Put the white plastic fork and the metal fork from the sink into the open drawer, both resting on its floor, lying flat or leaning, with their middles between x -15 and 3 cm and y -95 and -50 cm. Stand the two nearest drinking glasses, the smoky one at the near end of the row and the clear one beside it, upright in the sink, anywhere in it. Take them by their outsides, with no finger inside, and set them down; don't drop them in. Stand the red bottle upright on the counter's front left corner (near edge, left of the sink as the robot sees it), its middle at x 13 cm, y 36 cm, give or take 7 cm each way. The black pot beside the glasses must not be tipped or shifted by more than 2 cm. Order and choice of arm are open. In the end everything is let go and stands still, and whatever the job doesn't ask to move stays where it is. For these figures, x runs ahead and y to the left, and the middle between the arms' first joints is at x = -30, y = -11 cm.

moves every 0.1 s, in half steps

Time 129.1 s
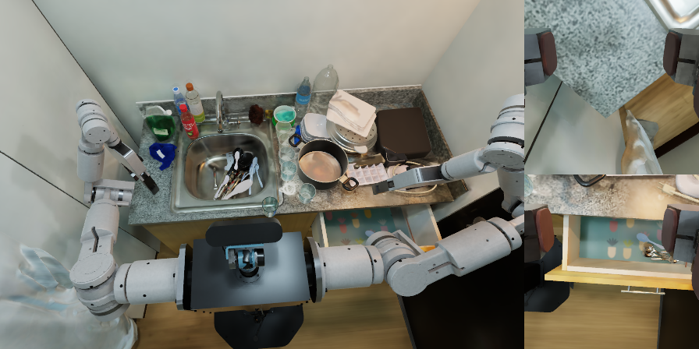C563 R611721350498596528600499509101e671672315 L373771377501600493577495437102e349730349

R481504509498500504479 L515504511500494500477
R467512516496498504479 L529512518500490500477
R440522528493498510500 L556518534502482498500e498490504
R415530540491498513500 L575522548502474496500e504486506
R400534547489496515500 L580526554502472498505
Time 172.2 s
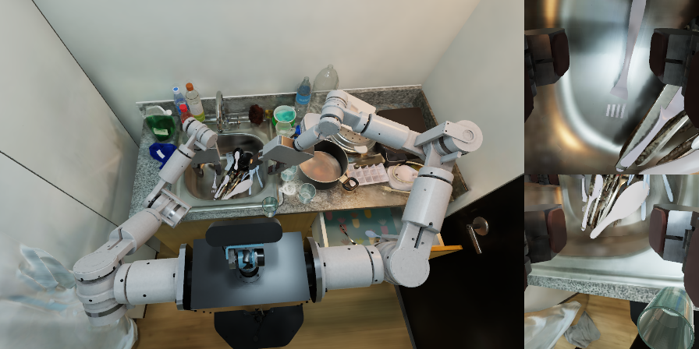C563 R497765394454588515588547495081e628676362 L428831422498600505599501511081e396753349

hold
L506506500500506500460
L510512501498510500460
L514518499498514500493
L518520501500518500500e481494507
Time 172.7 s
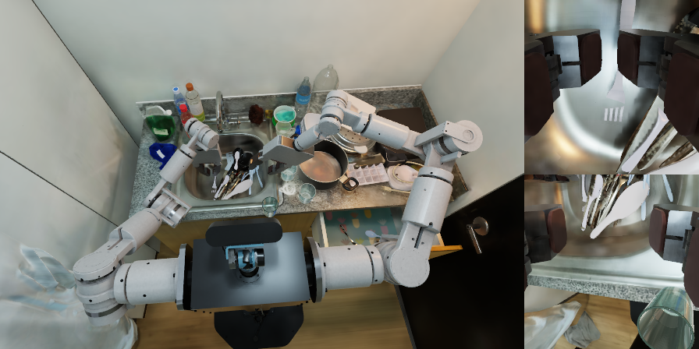C563 R497765394454588515588547495081e628676362 L432834423500600504600500502031e396752349

L518522501500516500511e477492506
L510522503500516502500
L510522501500510500500
L504522498500504500500
L500522498e484500501
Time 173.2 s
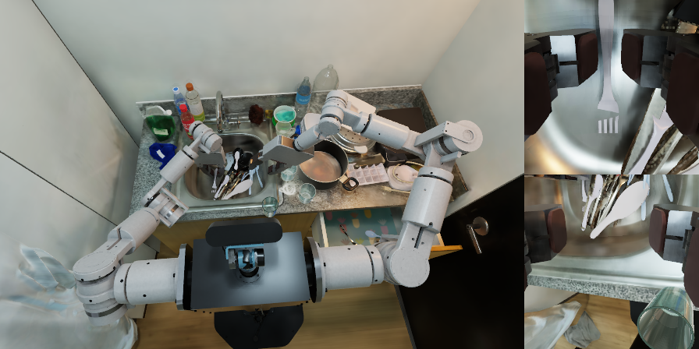C563 R497765394454588515588547495081e628676362 L435839424500600505600500491032e393751350

L500520498500500500506e480496502
L496510500500500500505
hold
hold
hold
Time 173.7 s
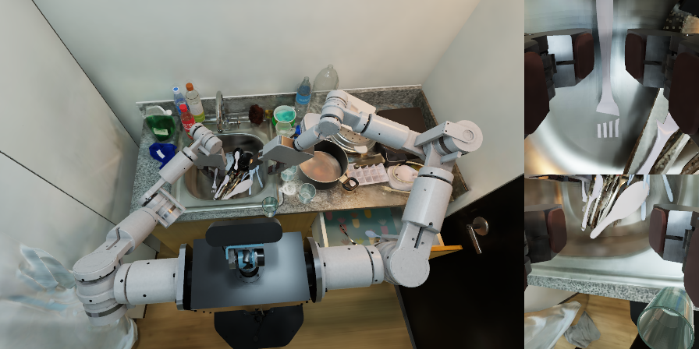C563 R497765394454588515588547495081e628676362 L435841423500600505600500491037e391751350

hold
hold
hold
hold
L500500500500500500505
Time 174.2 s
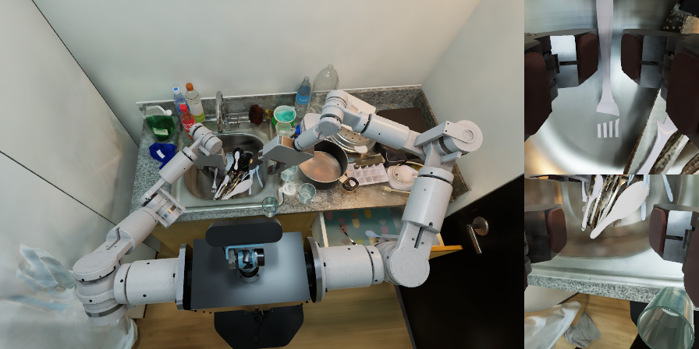C563 R497765394454588515588547495081e628676362 L435841423500600505600500491032e391751350

L500500500500500500506
L500502500500500500505
L498504500
hold
L500504500e488490505
L502504500e485490507
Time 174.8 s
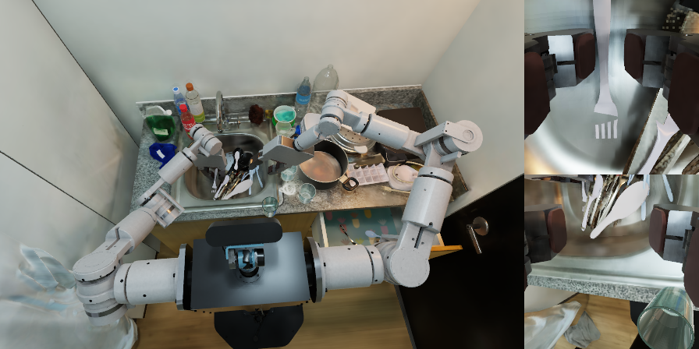C563 R497765394454588515588547495081e628676362 L435843423501600504600500491034e390751350

L496504500
L500502502
L500504500500500500506
L500504500500500500505
hold
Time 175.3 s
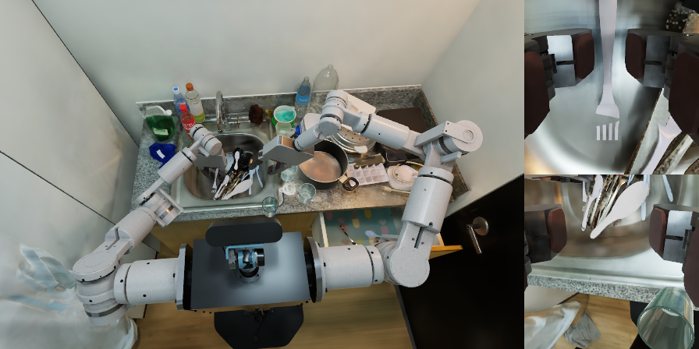C563 R497765394454588515588547495081e628676362 L435843423500600505600500491038e389750351

L500502500e490492505
L500504500e488490505
L496504500
L500502500
L500502500
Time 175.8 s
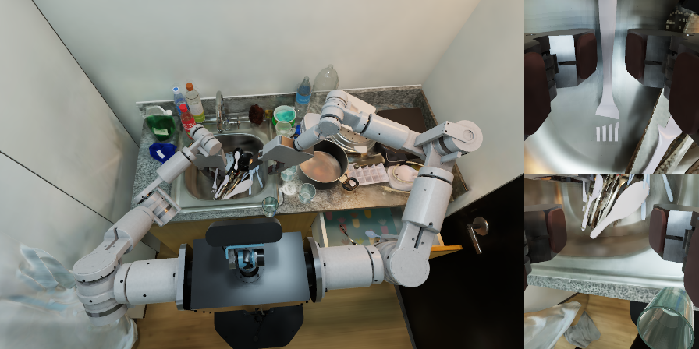C563 R497765394454588515588547495081e628676362 L435843423500600505600500491035e387749352

L500504500
L502504500
L500500500
hold
L500500498
L500498498
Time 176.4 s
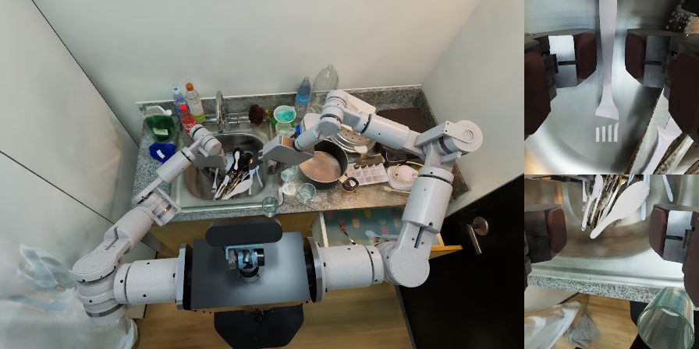C563 R497765394454588515588547495081e628676362 L435843423501600505600500492035e387749351

hold
hold
L500500500500500500495
L500500500500500500494
L500502500
hold
